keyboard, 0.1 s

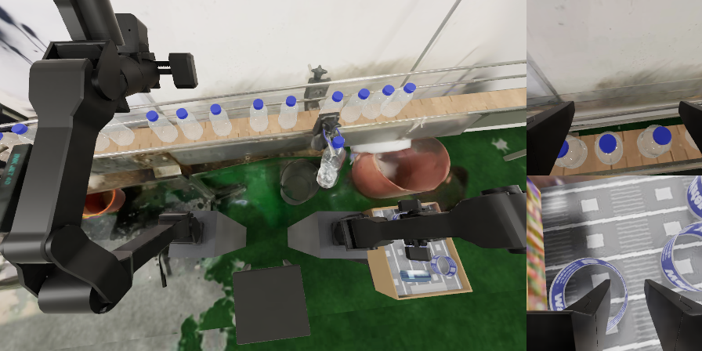R 505 723 29, 50 86 -3, -6 -1 -100, 27. L -235 345 368, -2 63 78, 100 2 1, 86. Camera 635, -2 95 31, 100 2 0

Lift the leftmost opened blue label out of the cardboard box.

R> f2 x1
